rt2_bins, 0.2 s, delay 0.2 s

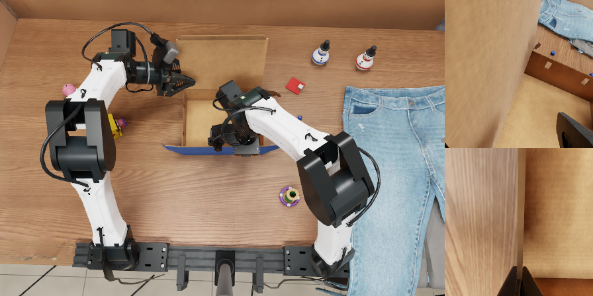R 295 -43 63, -2 0 -100, 100 4 -2, 2. L 464 111 149, 18 -91 -38, -91 -30 29, 56. Camera -8 6 910, 33 1 -94, 3 -100 0

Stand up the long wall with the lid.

0 128 128 128 128 128 128 255 134 130 128 126 133 131 99
